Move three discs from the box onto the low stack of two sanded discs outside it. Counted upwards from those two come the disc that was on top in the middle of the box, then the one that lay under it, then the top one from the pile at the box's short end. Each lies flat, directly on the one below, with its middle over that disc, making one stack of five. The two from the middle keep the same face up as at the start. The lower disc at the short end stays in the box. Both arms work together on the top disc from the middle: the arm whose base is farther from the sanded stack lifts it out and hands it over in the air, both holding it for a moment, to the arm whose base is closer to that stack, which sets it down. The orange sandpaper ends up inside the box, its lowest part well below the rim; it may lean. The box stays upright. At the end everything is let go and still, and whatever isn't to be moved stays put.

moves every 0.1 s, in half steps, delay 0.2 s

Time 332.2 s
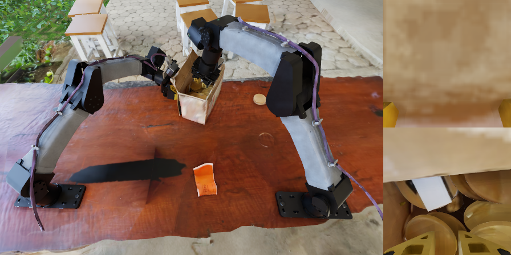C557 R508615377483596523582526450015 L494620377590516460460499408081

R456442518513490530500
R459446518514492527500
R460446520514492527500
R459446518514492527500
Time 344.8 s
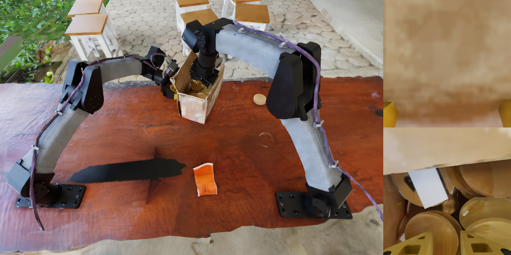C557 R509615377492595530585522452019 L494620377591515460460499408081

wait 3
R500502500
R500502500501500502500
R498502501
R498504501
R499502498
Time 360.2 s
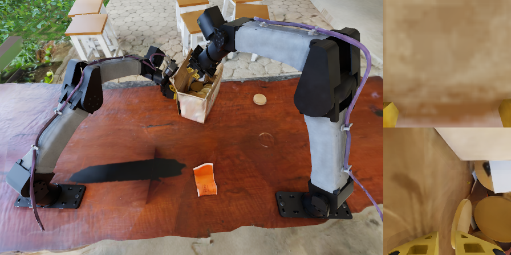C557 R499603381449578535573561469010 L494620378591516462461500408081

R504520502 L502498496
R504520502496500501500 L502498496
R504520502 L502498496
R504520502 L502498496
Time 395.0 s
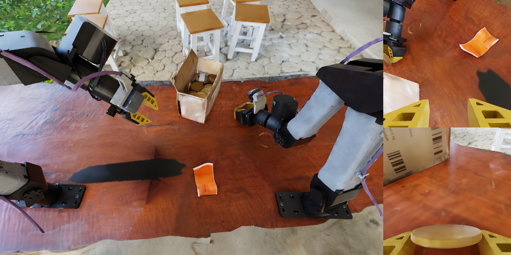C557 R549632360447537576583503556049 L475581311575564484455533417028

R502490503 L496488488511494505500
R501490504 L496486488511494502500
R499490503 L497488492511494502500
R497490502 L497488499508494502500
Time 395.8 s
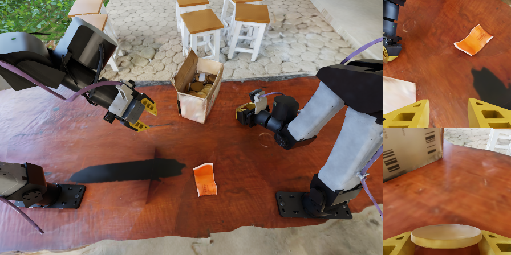C557 R550632360450537578584502554049 L475581307572568486453534418028

R496494501 L501486504506496498500
L501488504505496497500
L502490503
L502492503
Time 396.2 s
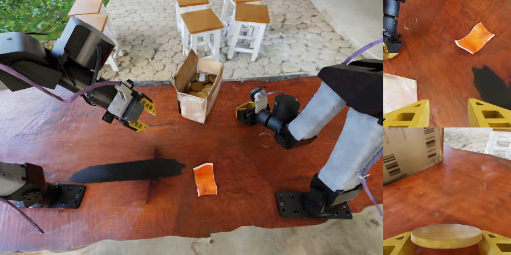C557 R550630361450536578584501554049 L475581308572568489455535418028

L504496502
L505498504
L504498502
L504498502
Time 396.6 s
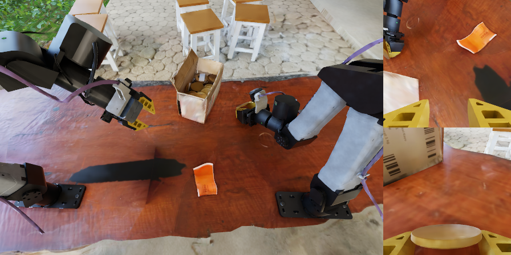C557 R550630361450536578584501554049 L474580308573568490456536418028

L504498502
hold
hold
hold
hold
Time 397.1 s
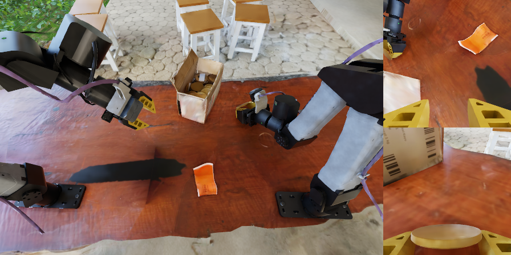C557 R550630361450536578584501554049 L475580308573567491456536418028

hold
R500502500
R500504500
R500504500
R501504502
R500504500
R500504500
R500504500
R500506500
R500506500
R500504500
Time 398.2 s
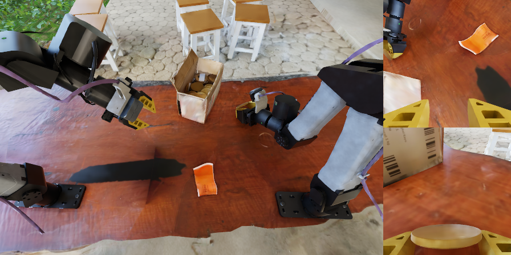C557 R550630361450536579584501554049 L475579308573567491456537418028

hold
R500500500500500500514
R500500500500500500505
hold
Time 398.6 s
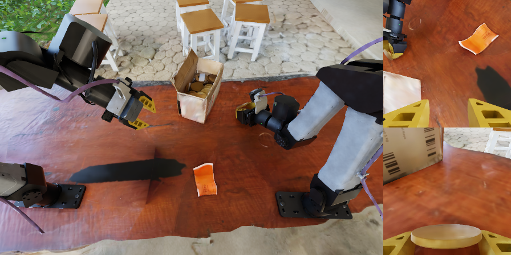C557 R550631361450536578584501554052 L475579308573567491456537418028

R500500500500500500495
hold
hold
hold
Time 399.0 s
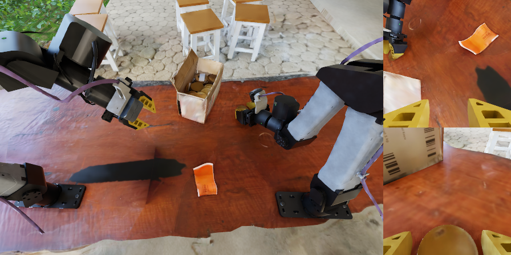C557 R550631361450536578584501554055 L475579308573567491456537418028

R500500500500500500509
R500500500500500500509
R500500500500500500506
hold
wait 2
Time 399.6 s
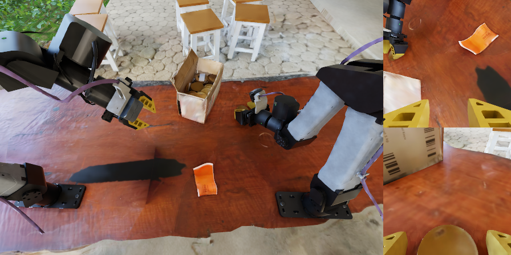C557 R550631361450536578584501554063 L475579308573567491456537418028

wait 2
R500486500491500494500
R501472497482500488500
R502470496470502482500
R505474494461504476500
R509508482450504469500
R511538466437506466500
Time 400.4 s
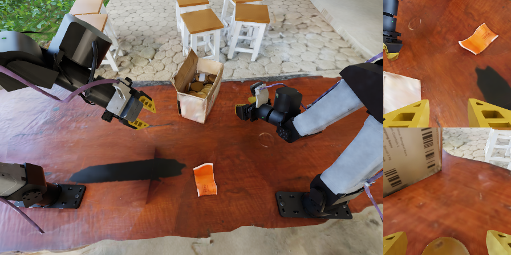C557 R550624363451539578585501553063 L475579308573567491456537418028

R514544456433506463500
R516536453435506462500
R519522453438506463500
R519516450441506463500
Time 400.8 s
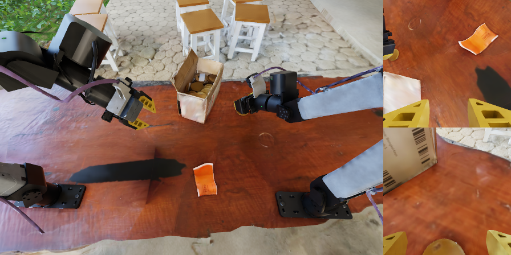C557 R550623364459561568586502550063 L475579308573567491456537418028

R522512448441506463500
R523516445438506463500
R523526445448506470500
R523538442458504478500
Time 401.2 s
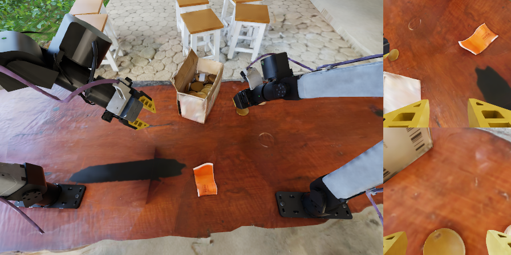C557 R550621364470578555588501548063 L475579308573567491456537418028

R524540440467502484500
R516528453475502488500
R513522462482502491500
R510518469484502491500
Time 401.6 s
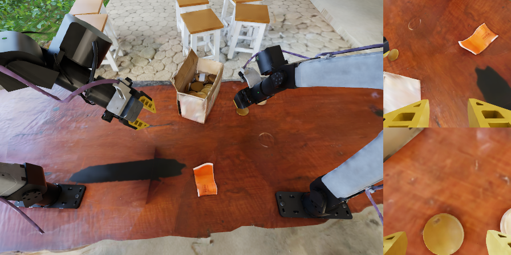C557 R551622362476586544588500547063 L475579308573567491456537418028

R508514473485500493500
R504512478489500495500
R503506486493500497500
R501500494
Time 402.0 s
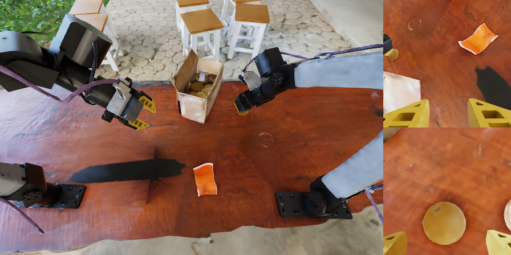C557 R552624358479589539589500546063 L475579308573567491456537418028

hold
hold
R498496504
R498496504
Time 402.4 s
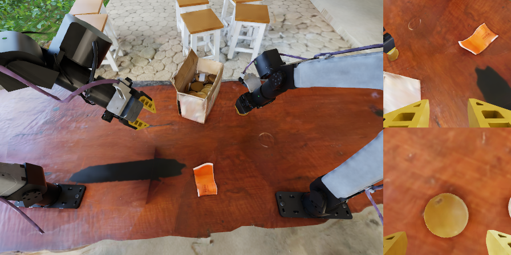C557 R553625357480591537589500546063 L475579308573567491456537418028

R498496504
R498496504
R498496504
R498496504
R499496503
R499498503
hold
R496514505
R496526508
R494534509
R496538508
R498530504
R498530501
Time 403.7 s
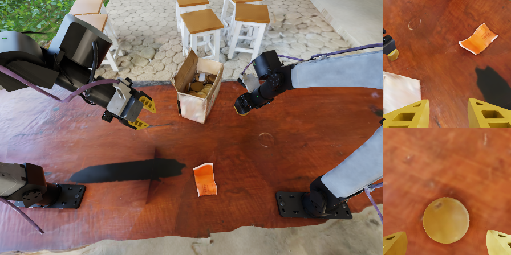C557 R552627358480591537589500546063 L475579308573567491456537418028

R499534496
R500538493
R502538492
R503538493
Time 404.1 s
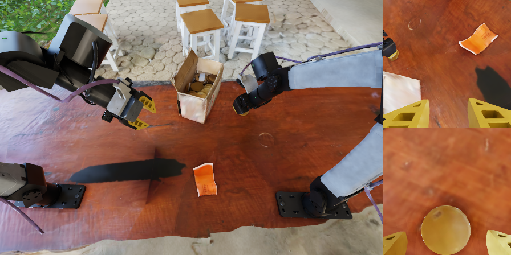C557 R551629359480590538589500546063 L475579308573567491456537418028

R504532492
R504528492
R504524492
R504522492
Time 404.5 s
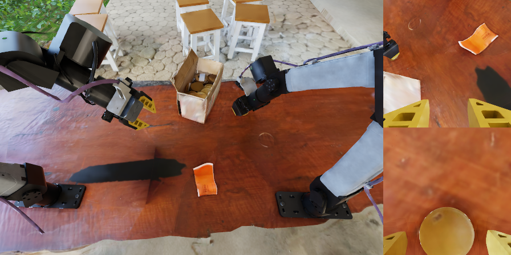C557 R551631359480590538589500546063 L475579308573567491456537418028

R505522489
R505522489
R504518492
R502510496
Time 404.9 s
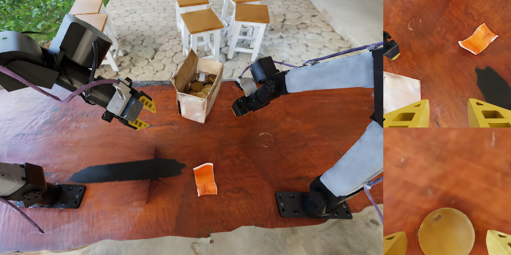C557 R551632359480590538589500546063 L475579308573567491456537418028

hold
hold
hold
R500498500500500500495
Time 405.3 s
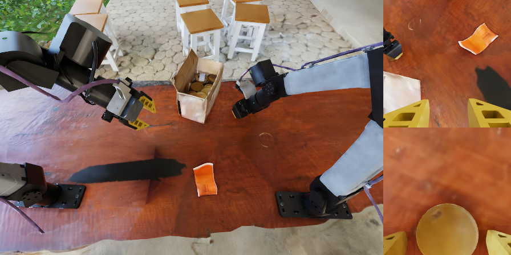C557 R552634358480590538589500546063 L475579308573567491456537418028

R500498500500500500495
R502500499500500500493
R500500500500500500493
R500500500500500500493
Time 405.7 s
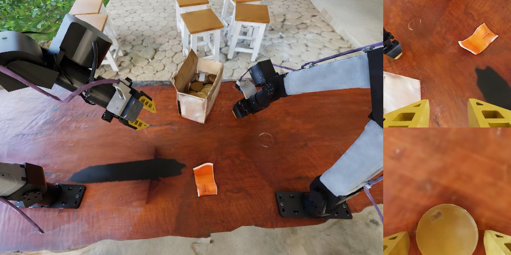C557 R552634358480590538589500546058 L475579308573567491456537418028

R500498500500500500493
R500498500500500500493
R500498500500500500493
R500498500500500500495
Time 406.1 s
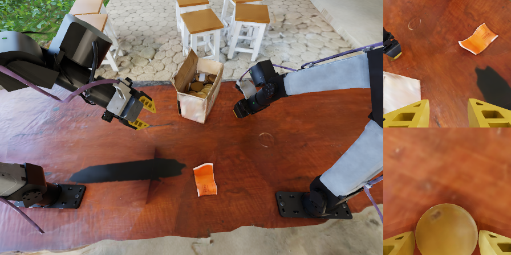C557 R552634358480590538589500546050 L475579308573567491456537418028

R500498500500500500495
R500498500500500500506
hold
hold
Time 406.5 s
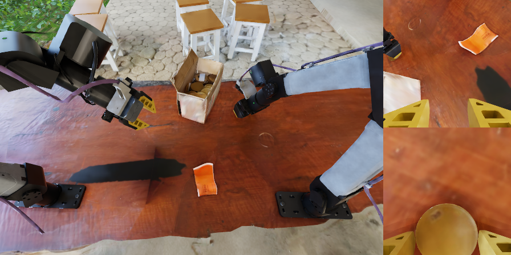C557 R552634358480590538589500546050 L475580308573567491456537418028

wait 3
R500478500
R500456500
R511438505
R521420510500502500500
R546422524503506501500
R568436531503510501500
R580458527500510500500
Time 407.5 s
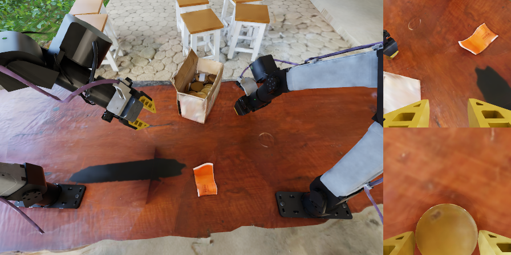C557 R552629359481591537589500546050 L475580308573567491456537418028

R571470522500506500500
R554470518
R529472514
R524474513502496503500
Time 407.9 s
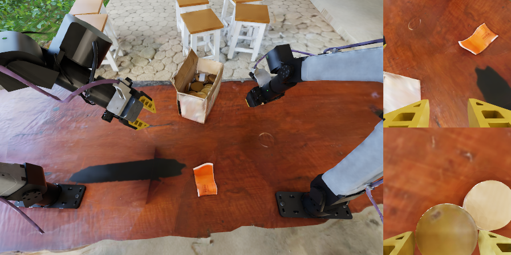C557 R564625364486591539593499538050 L475580308573567491456537418028

R520476511
R522478511501498504500
R522478514
R518480512
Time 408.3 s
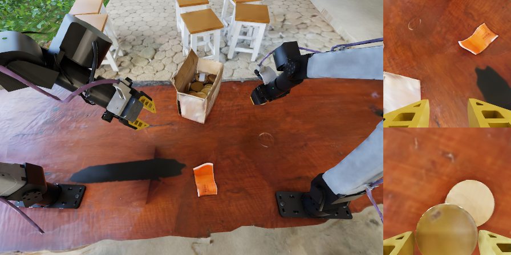C557 R569624365486591540593498537050 L475580308573567491456537418028

R517484510501498504500
R516486509
R516488509
R511488509
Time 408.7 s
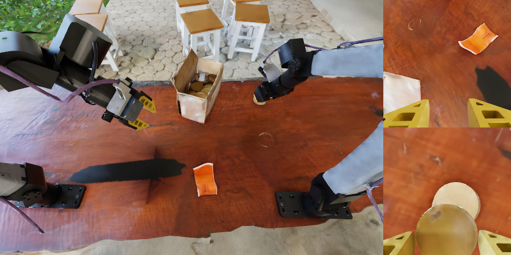C557 R572622367487590541594498535050 L475580308573567491456537418028

R506490505
R502492503
R501494502
R501494502
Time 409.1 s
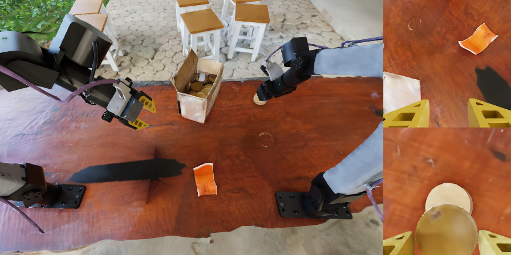C557 R573622368487590541594498535050 L475580308573567491456537418028

R501494502
R502494503
hold
hold
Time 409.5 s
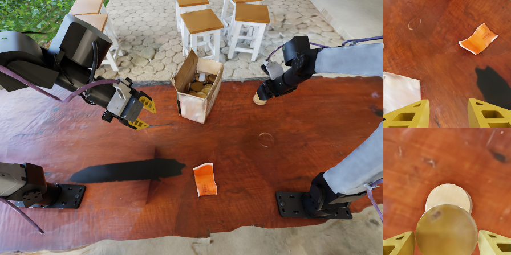C557 R573621368485590541593499536050 L475580308573567491456537418028

R499506498
R499506498
hold
hold
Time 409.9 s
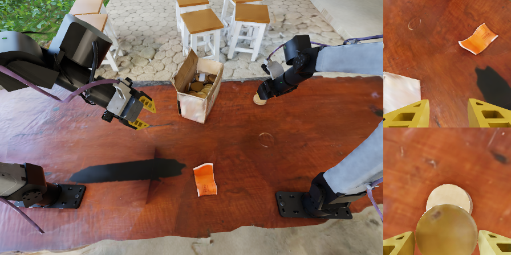C557 R573621368484590540593500537050 L475580308573567491456537418028

hold
R498512508
R497524517
R495530521
R494524526
R494508531510502500500
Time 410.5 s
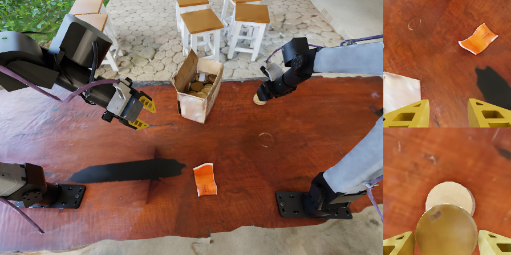C557 R573624367484592537593501537050 L475580308573567491456537418028

R493502532512502499500
R493502529512502499500
R495502528512502499500
R495504525510502500500
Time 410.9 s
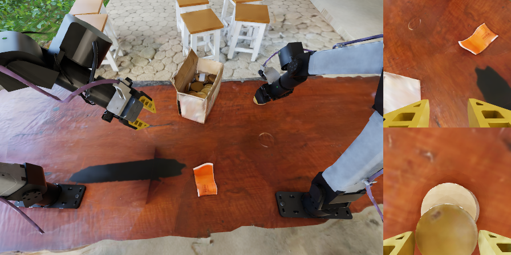C557 R573628369484592536593501537050 L475580308573567491456537418028

R495508525509502499500
R496508522509502499500
R496504519509502499500
R496496519509502499500
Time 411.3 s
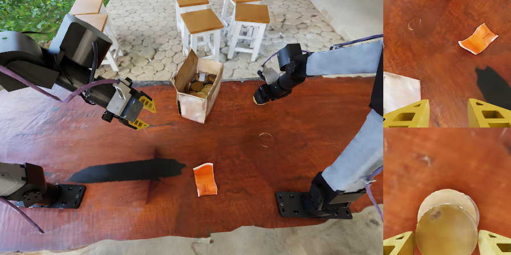C557 R573630370484592536593501537050 L475580308573567491456537418028

R496498515509502499500
R497498514507502500500
R497498514507502500500
R498498511506502498500
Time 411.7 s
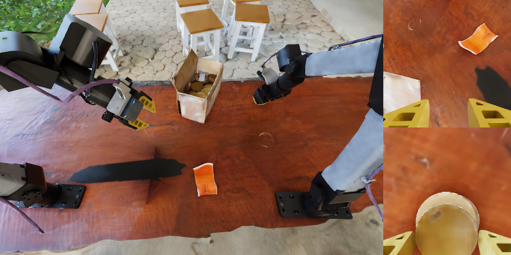C557 R573630371484591537593501537050 L475580308573567491456536418028

R497500507
hold
R496504498
R499504496
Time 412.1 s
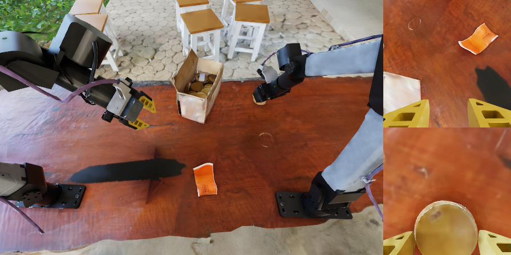C557 R573629373484590540593500536050 L475580308573567491456536418028

R501506494
R501506494
R501506494
R501506494
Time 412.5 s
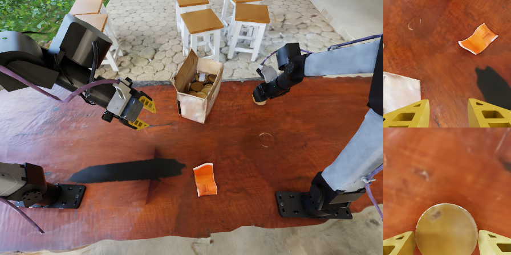C557 R573629373485590541593500536050 L475580308573567491456536418028

R501504494
R499502496
hold
R499500498498500501515
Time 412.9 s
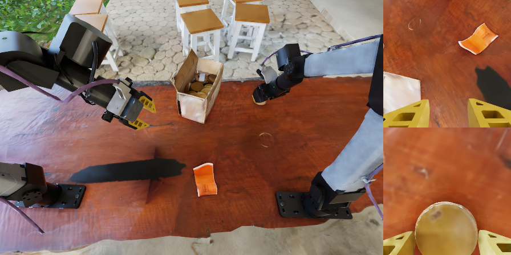C557 R573629373485590541593500536050 L475580308573567491456536418028

R499500498498500501515
R499500498498500501509
hold
hold
